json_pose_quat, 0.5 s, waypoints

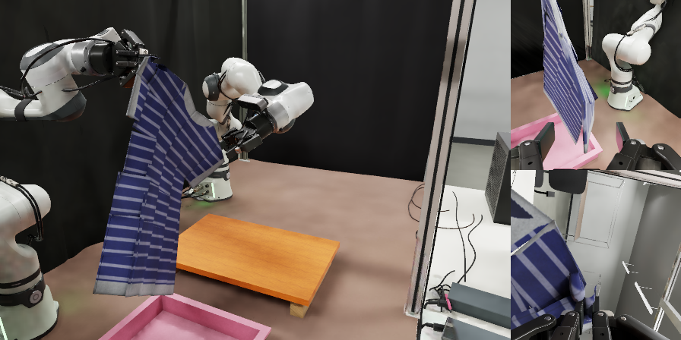R 358 -347 723, 99 -13 0, 2 18 98, 12. L 413 -132 460, -47 -77 -42, -85 53 -1, 70. Camera 948 -1052 768, -40 86 -32, 91 42 0
{"right": {"position": [0.358, -0.347, 0.723], "rotation": [0.571, 0.487, 0.512, 0.418], "gripper": 0.012}, "left": {"position": [0.413, -0.132, 0.460], "rotation": [0.467, 0.408, -0.738, 0.267], "gripper": 0.070}}

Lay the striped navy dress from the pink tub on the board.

{"right": {"gripper": 0.000}, "left": {"position": [0.406, -0.143, 0.455], "rotation": [0.466, 0.402, -0.741, 0.269], "gripper": 0.066}}
